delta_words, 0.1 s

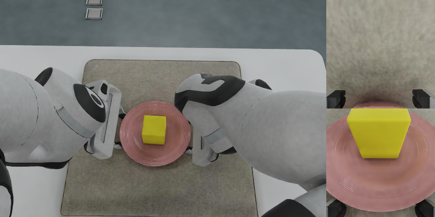R 77 794 336, -49 87 3, 7 0 100, 78. L -121 794 350, 50 87 -3, 8 -1 100, 78. Camera 868, 0 88 47, 100 0 0

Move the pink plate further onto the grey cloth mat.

R left 1 up 14 near 1 tipaway 0 L right 1 up 12 near 1 tipaway 0
